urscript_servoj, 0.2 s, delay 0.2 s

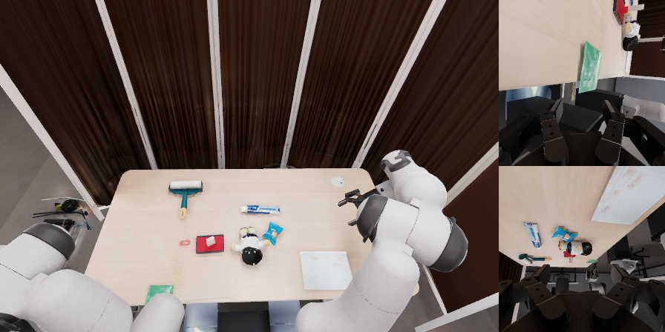R joints -29 25 -9 -104 36 82 -16, 457 -414 215, -16 81 -57, -98 -19 0, 85. L joints 64 28 6 -143 -28 108 43, 155 411 30, 12 -88 -47, 6 -46 88, 56. Camera -105 19 1128, 67 -4 -74, -2 -100 3
servoj([-0.5085, 0.4387, -0.1571, -1.8196, 0.6266, 1.4306, -0.2740]) # right
rq_move(1) # right
servoj([1.1193, 0.4876, 0.0993, -2.4930, -0.4958, 1.8892, 0.7465]) # left
rq_move(87) # left

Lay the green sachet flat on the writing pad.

rq_move(0) # right
servoj([1.1197, 0.5475, 0.0896, -2.4496, -0.5149, 1.9016, 0.7461]) # left
